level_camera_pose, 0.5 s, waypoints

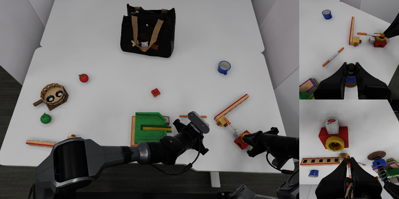R 369 758 210, -34 86 38, -79 -5 -61, 7. L 180 720 230, 57 67 47, 64 0 -77, 16. Camera 848, 0 90 45, 100 0 0
R592690303466586538421495439007 L545680308557567547564500423016

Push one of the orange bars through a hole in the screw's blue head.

R587692299460589523451500413000 L543687307552572547565502424000
